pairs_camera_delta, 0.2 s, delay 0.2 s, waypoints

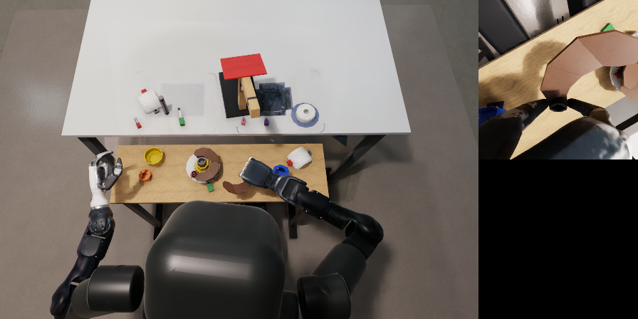R 32 69 1119, -18 12 98, -87 -47 -10, 19, tips -1 92 168, 6 135 172, -6 102 117, -26 105 118, -44 107 116. L -396 -12 1017, 62 -78 8, -78 -62 9, 25, tips -6 82 181, -5 130 185, 9 98 122, 27 101 123, 45 104 119. Camera 1085, 0 -37 -93

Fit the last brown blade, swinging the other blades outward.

R: position x=-12 y=+4 z=-21 rotation rx=-5.2 ry=-6.7 rz=+2.7 grip=-19 | L: position x=-1 y=+0 z=+1 rotation rx=-0.1 ry=-0.2 rz=+0.1 grip=+6 thumb thumb_x=+0 thumb_y=+1 thumb_z=+0 index index_x=+0 index_y=-1 index_z=+0
